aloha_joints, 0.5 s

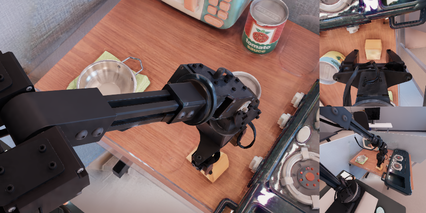R joints -19 6 33 -1 49 -101, 252 -87 65, 1 -1 -100, -99 15 -1, 56. Camera 27 -151 611, 38 28 -88, 60 -80 0
[-0.327, 0.103, 0.583, -0.009, 0.859, -1.758, 1.00]

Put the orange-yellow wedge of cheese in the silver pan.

[-0.335, 0.138, 0.616, -0.004, 0.790, -1.761, 1.00]
